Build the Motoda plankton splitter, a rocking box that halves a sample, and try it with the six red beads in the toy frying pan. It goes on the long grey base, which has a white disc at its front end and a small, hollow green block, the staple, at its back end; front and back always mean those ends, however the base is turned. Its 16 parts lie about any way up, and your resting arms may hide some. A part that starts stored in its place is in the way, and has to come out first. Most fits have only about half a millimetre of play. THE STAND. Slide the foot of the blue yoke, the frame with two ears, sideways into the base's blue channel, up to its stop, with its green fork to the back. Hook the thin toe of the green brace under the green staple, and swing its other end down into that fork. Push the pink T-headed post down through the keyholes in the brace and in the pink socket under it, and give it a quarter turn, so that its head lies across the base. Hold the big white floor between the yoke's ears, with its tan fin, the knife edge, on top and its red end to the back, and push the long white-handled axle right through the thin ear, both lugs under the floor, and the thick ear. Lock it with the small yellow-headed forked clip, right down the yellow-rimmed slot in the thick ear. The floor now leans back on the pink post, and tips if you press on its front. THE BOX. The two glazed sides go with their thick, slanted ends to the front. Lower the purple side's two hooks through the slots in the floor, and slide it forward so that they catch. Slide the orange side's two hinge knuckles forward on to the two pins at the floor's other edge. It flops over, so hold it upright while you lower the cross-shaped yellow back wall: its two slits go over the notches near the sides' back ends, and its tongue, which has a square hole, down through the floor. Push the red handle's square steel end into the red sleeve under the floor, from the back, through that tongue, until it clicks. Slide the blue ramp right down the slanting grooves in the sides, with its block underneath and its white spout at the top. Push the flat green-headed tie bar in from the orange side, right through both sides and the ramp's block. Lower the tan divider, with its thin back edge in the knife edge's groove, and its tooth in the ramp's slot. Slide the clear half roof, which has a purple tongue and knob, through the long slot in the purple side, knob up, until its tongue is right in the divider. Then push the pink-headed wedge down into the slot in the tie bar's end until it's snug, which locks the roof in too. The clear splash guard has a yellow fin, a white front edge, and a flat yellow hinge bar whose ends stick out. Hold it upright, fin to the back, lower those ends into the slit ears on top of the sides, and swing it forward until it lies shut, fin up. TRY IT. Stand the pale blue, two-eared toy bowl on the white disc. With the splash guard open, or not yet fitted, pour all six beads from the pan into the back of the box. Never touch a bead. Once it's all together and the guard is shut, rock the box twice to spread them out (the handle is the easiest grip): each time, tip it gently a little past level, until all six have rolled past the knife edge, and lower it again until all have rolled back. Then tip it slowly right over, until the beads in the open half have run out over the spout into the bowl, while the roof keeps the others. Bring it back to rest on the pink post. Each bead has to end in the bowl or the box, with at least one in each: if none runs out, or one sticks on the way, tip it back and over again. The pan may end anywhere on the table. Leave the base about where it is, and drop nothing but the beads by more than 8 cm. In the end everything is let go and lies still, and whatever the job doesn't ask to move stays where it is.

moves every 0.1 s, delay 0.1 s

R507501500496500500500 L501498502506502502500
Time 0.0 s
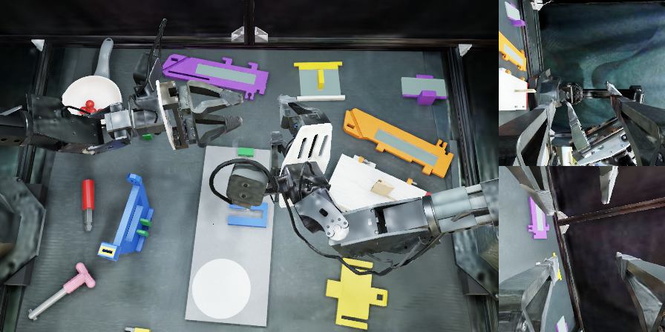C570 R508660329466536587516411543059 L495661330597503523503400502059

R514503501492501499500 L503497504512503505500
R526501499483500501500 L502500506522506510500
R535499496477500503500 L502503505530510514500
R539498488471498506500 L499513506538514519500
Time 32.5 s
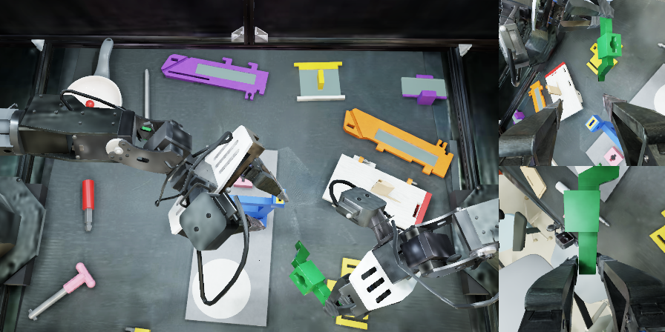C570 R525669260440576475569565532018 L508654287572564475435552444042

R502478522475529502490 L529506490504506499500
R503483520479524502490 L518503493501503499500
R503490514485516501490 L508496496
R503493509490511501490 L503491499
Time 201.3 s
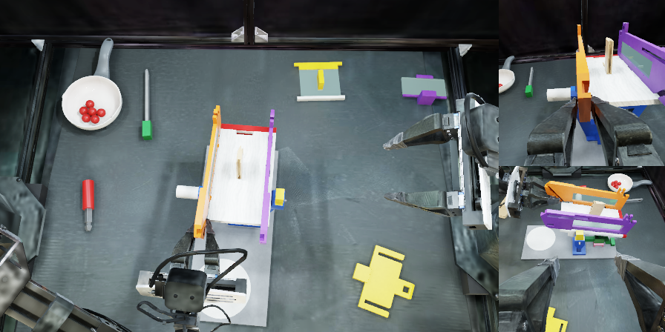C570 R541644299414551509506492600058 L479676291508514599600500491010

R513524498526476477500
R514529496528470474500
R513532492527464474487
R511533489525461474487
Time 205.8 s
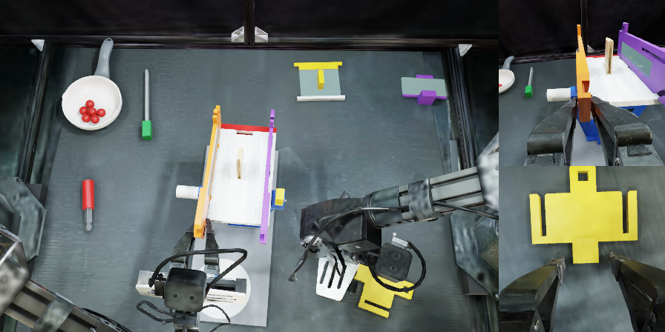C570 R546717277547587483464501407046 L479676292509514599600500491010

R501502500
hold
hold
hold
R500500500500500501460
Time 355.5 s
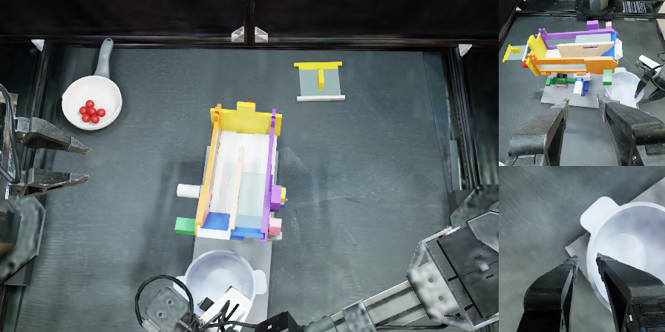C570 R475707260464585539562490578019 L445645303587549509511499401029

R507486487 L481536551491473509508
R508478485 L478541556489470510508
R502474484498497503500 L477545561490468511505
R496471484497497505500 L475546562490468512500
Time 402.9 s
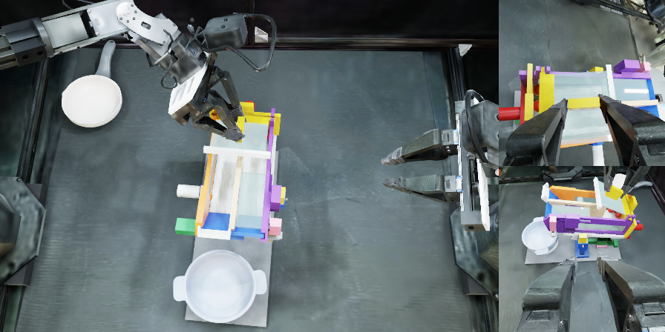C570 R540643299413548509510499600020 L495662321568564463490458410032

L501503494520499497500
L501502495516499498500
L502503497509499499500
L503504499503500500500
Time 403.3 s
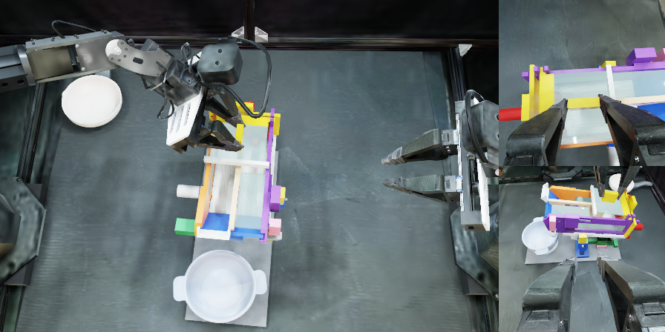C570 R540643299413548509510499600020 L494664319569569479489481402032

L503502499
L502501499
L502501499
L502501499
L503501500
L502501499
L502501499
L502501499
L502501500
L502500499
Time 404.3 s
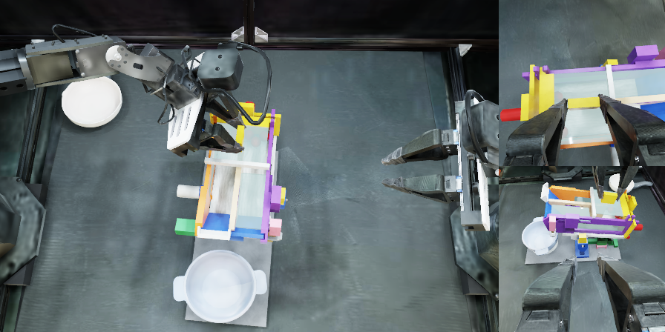C570 R540643299413548509510499600020 L495665319569569480489483402032

hold
hold
hold
hold
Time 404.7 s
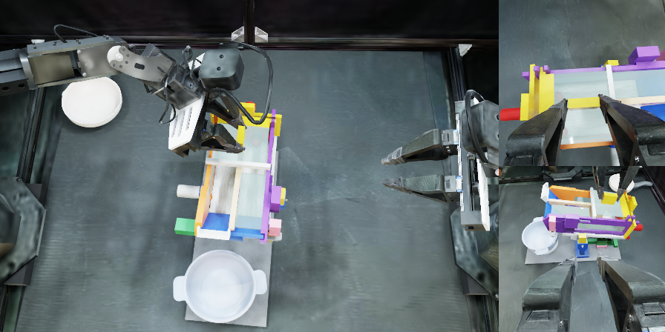C570 R540643299413548509510499600020 L495665319569569480489482402032

L501499500501500500518
L501499500501500500518
L500499501500500499511
L500498503
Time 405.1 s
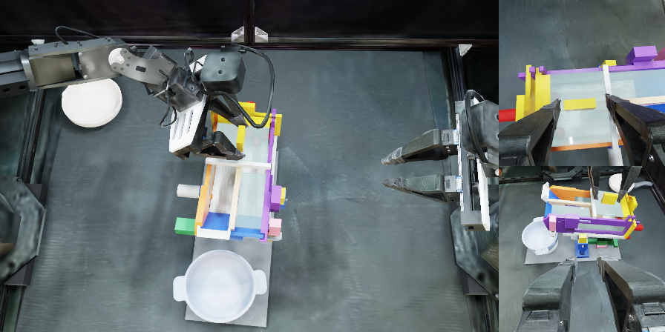C570 R540643299413548509510499600020 L495665318569570479489482402048

L499499504
L499500503
L499500504
L497498506500498500500
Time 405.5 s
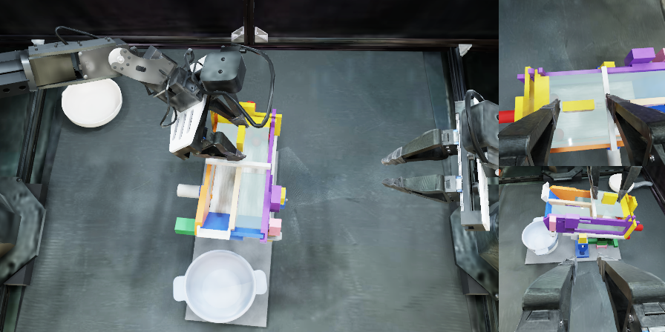C570 R540643299413548509510499600020 L495665318569569479488482402048

L495495510499496500500
L490489509
L485484507
L479476506
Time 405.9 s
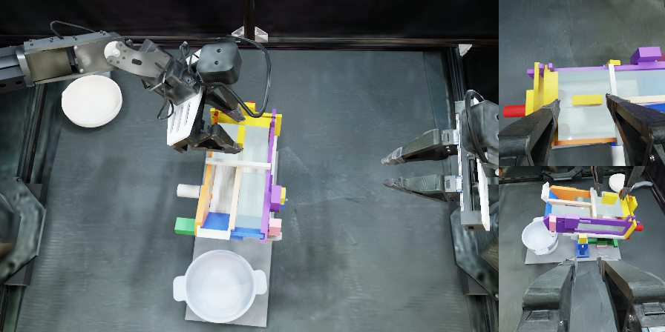C570 R540643299413548509510499600020 L494664321570569481491482402048

L475472507499498500500
L476469515490492502500
L479467522483486504500
L483481525478483507500
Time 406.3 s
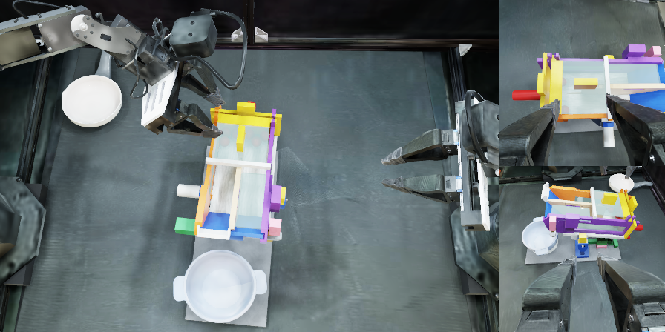C570 R540643299413548509510499600020 L486655324569569480497475403048

L487494523476483509500
L491507520474482510495
L493511520474482511495
L495517521471480512494
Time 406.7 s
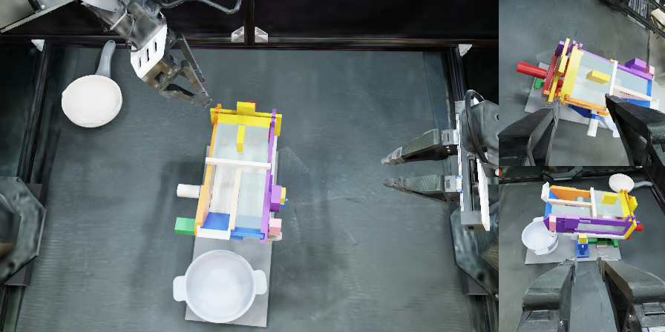C570 R540643299413548509510499600020 L482653333566570475523449417046

L497522523469478512494
L500533526465474513494
L504541527462472514500
L510549526463472513500
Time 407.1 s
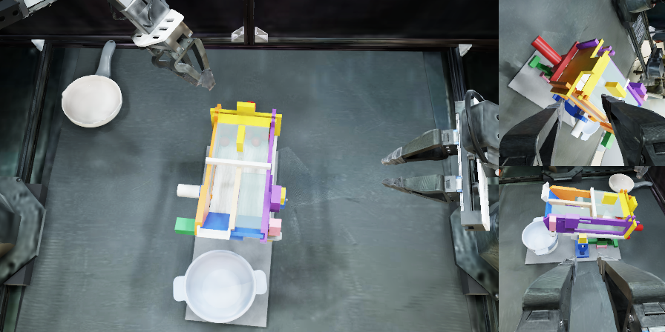C570 R540643299413548509510499600020 L481662341563569466553429454038

L515553525465473512500
L520549510473480509500
L523544496480487507500
L522529489490495502500
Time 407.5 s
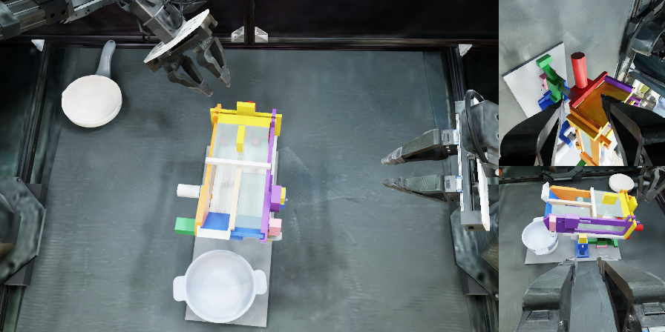C570 R540643299413548509510499600020 L486681348565564459571429502038

L520518486497500499500
L513506489
L506501493
L502499496
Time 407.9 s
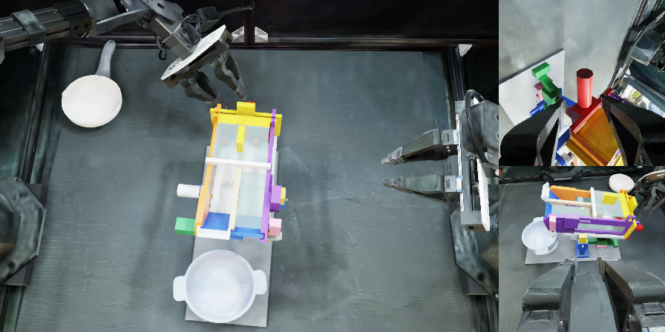C570 R540643299413548509510499600020 L492687346566562458571430508038

L501499496
L501499496
L501499496
L500499497
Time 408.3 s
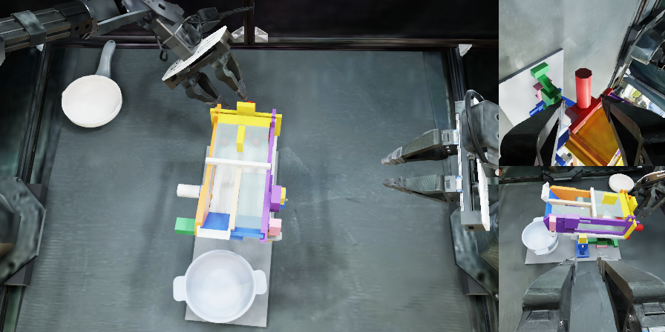C570 R540643299413548509510499600020 L492687346566562458571430507038

hold
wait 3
L504503498500501500500
L509505496501502500500
L512509493
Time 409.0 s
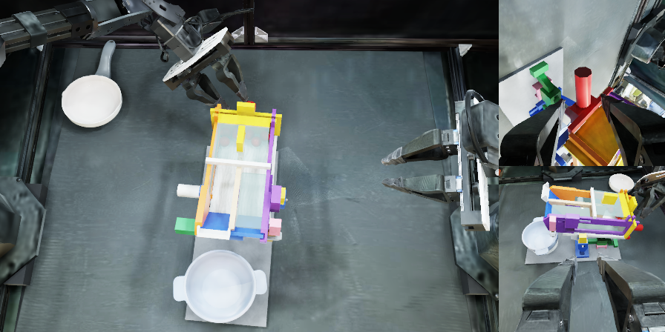C570 R540643299413548509510499600020 L492687345566562457571430507038

L514512493
L514511495
L513510496
L508506498
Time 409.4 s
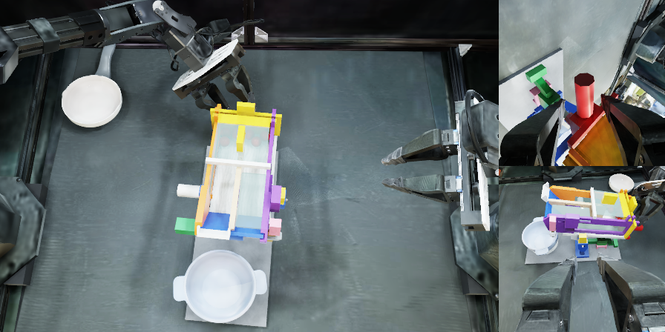C570 R540643299413548509510499600020 L496691342565563456571430505038

L505503501
L503501502
L502500502
L502500502
L502500503
L502501502
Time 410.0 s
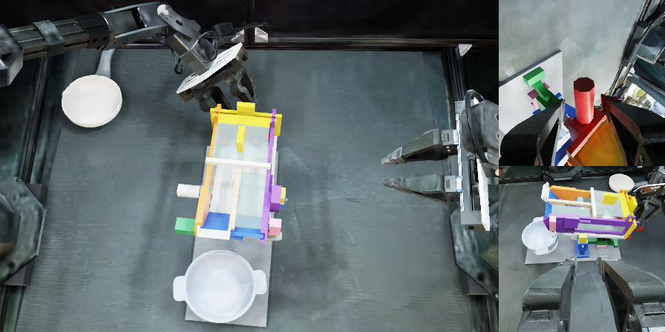C570 R540643299413548509510499600020 L497692341565563456571430505038

hold
hold
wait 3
L500500500500500500495
L500500500500500500495
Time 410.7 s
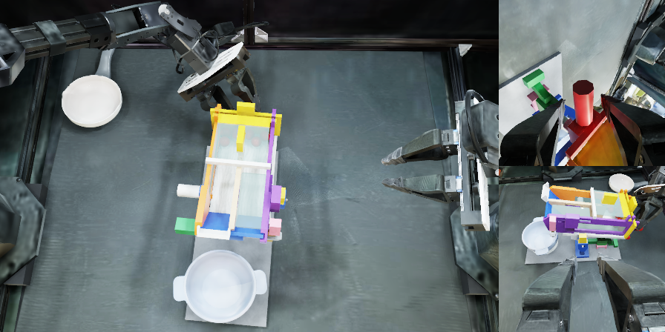C570 R540643299413548509510499600020 L498692341565563457571430505037

L500500500500500500495
L500500500500500500495
L500500500500500500495
L500500500500500500495
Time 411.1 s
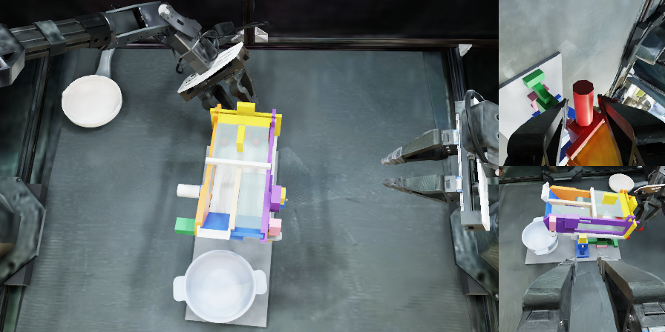C570 R540643299413548509510499600020 L498692341565563457571430505030

L500500500500500500495
L500500500500500500495
L500500500500500500495
L500500500500500500495
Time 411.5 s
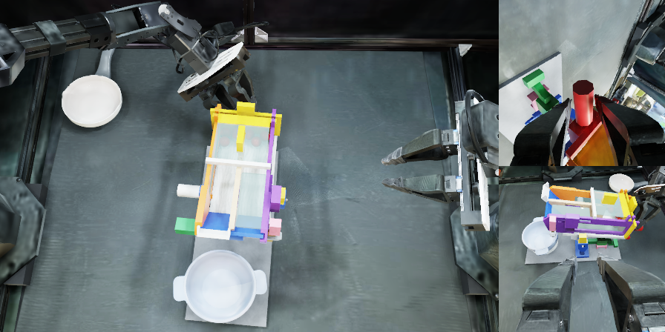C570 R540643299413548509510499600020 L498692341565563457571430505023

L500500500500500500495
L500500500500500500495
L500500500500500500495
L500500500500500500495
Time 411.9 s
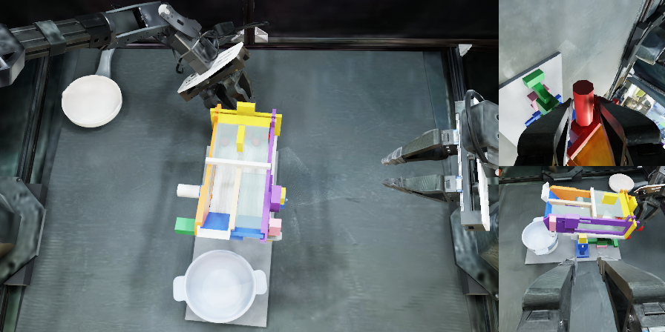C570 R540643299413548509510499600020 L498692341565563457571430505020

L500500500500500500508
hold
hold
hold
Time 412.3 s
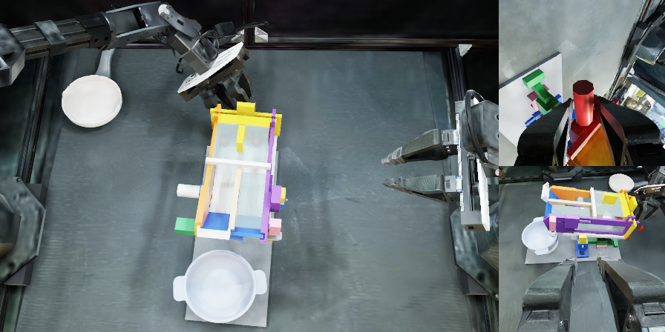C570 R540643299413548509510499600020 L498692341565563457571430505020

L498500498499500501500
L495501496499499502500
L495497497502500502500
L495493498505501501500
L495494497504501501500
L495496497
L495493497504500501500
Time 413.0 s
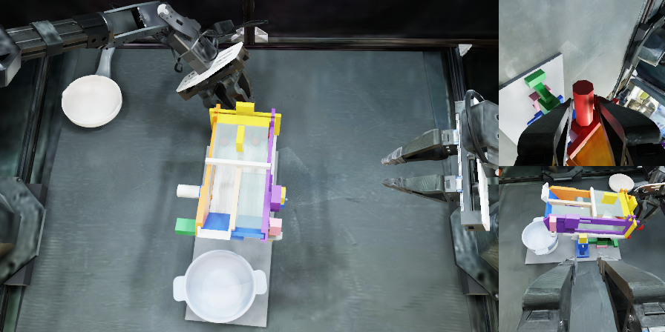C570 R540643299413548509510499600020 L497692342564565459572430503020

L496489498506500500500
L496486498508500500500
L496485498509500499500
L497484497509501499500
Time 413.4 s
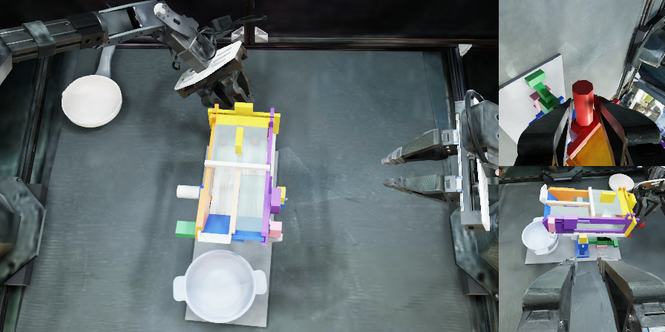C570 R540643299413548509510499600020 L497689342564567464572430499020

L497485497509501499500
L497485497509501500500
L497485496509500500500
L497485496509500499500
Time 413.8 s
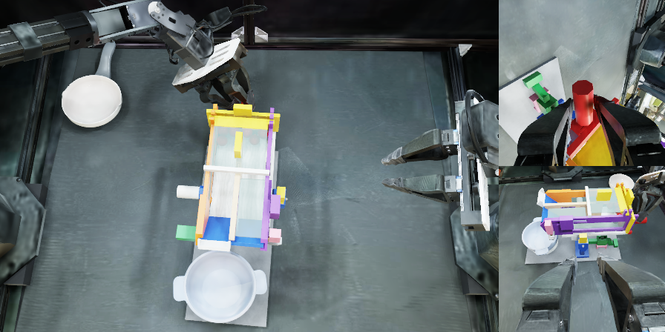C570 R540643299413548509510499600020 L497685342565570470571430491020

L497486495509500499500
L500488498506501499500
L504490500504501498500
L503493500
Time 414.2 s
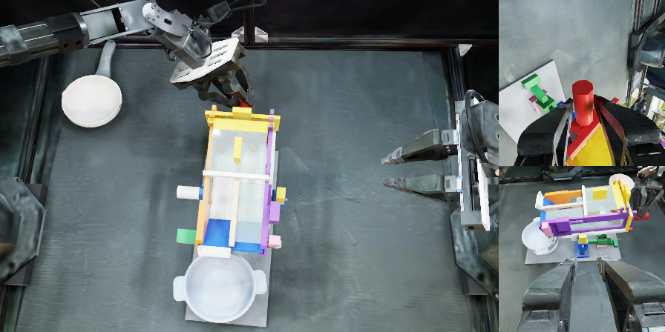C570 R540643299413548509510499600020 L497682342566572476570430485020

L503494500
L502494500
L502494500
L502495499
